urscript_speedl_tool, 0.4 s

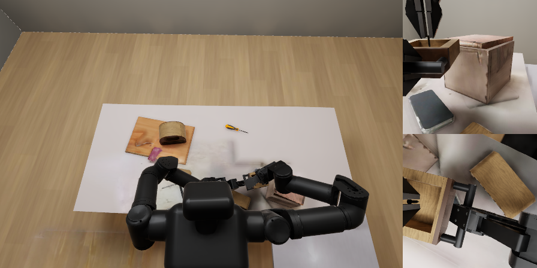R 312 1193 235, 0 100 1, -46 -1 89, 6. L 243 1236 223, 92 34 20, -33 94 -8, 14. Camera 1375, -2 92 40, 100 2 0

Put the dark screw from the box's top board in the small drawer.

speedl(in_tool([-0.002, -0.001, 0.029, 0.00, 0.00, 0.00]), a=5) # right
rq_move(255) # right
speedl(in_tool([0.000, 0.000, 0.000, 0.00, 0.00, 0.00]), a=5) # left
rq_move(255) # left
